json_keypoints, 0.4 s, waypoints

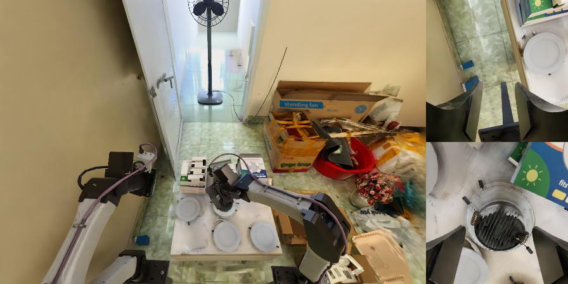R 283 -8 91, 39 34 -86, 65 -76 -1, 87. L 249 292 230, 62 -15 -77, -25 -97 -1, 43. Camera -77 23 837, 69 3 -72, 4 -100 0
{"right": {"points": [236.5, -48.4, 194.0, 248.2, 32.7, 91.3, 317.3, -48.6, 90.5]}, "left": {"points": [175.2, 310.4, 322.2, 241.4, 261.9, 229.3, 257.2, 322.5, 229.9]}}

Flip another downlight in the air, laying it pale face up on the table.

{"right": {"points": [241.1, -44.3, 157.0, 243.3, 28.0, 47.3, 312.5, -53.6, 47.0]}, "left": {"points": [175.5, 310.4, 323.7, 242.6, 261.5, 231.8, 258.5, 321.0, 232.3]}}
